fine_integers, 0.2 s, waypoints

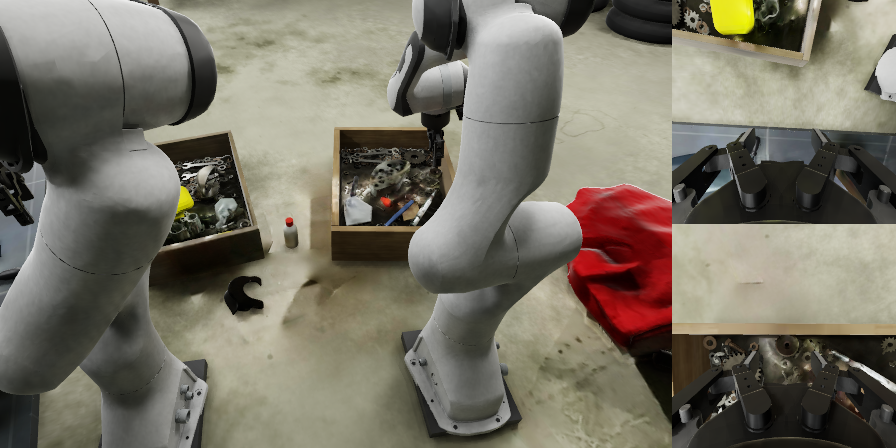R 543 -419 122, -1 -16 -99, -99 15 -1, 65. L 292 503 273, 0 0 -100, -94 -34 -1, 70. Camera -356 -4 794, 70 -10 -71, -14 -99 0
54308,-41893,12227,19652,-22948,1718,6501,29168,50323,27297,-25687,17976,-12,6979

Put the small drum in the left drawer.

53782,-41785,12302,19630,-22940,1607,6470,29140,50390,27334,-25690,18138,31,7033
